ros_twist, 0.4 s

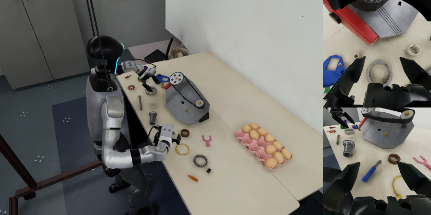R 232 -173 60, 58 75 -32, 79 -61 0, 82. L 299 203 55, 51 -53 -68, -74 -67 -3, 82. Camera -68 -805 863, 28 68 -67, 93 -38 0

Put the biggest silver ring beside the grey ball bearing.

right_twist: {linear: {x: 0.000, y: 0.000, z: 0.000}, angular: {x: 0.00, y: 0.00, z: 0.00}}
right_gripper: {position: 0.082}
left_twist: {linear: {x: -0.029, y: 0.044, z: -0.005}, angular: {x: 0.47, y: 0.54, z: 0.08}}
left_gripper: {position: 0.082}
